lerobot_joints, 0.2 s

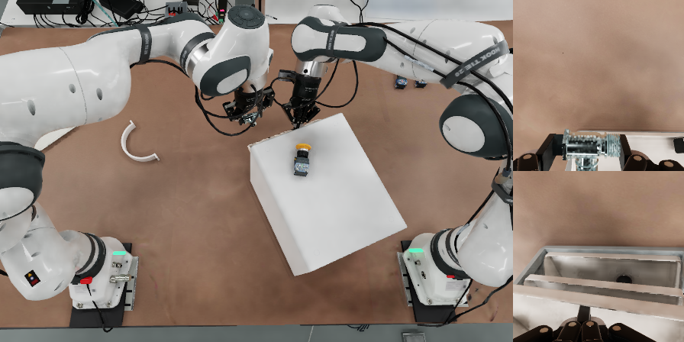R joints 34 30 1 -96 30 96 8, 375 -99 162, -63 17 -76, 15 -93 -34, 0. L joints -52 11 -2 -107 1 117 -77, 365 45 259, 0 0 -100, 39 -92 0, 61. Camera -95 27 1024, 36 0 -93, -1 -100 -1
{"right_j1.pos": 34.4, "right_j2.pos": 30.0, "right_j3.pos": 0.5, "right_j4.pos": -95.5, "right_j5.pos": 30.0, "right_j6.pos": 96.4, "right_j7.pos": 8.1, "right_grip.pos": 0, "left_j1.pos": -52.3, "left_j2.pos": 10.9, "left_j3.pos": -1.7, "left_j4.pos": -107.2, "left_j5.pos": 0.8, "left_j6.pos": 117.5, "left_j7.pos": -76.5, "left_grip.pos": 69}

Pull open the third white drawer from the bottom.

{"right_j1.pos": 35.4, "right_j2.pos": 29.3, "right_j3.pos": -0.3, "right_j4.pos": -95.4, "right_j5.pos": 27.8, "right_j6.pos": 103.9, "right_j7.pos": 5.8, "right_grip.pos": 0, "left_j1.pos": -52.3, "left_j2.pos": 10.9, "left_j3.pos": -1.7, "left_j4.pos": -107.2, "left_j5.pos": 0.8, "left_j6.pos": 117.5, "left_j7.pos": -76.5, "left_grip.pos": 23}
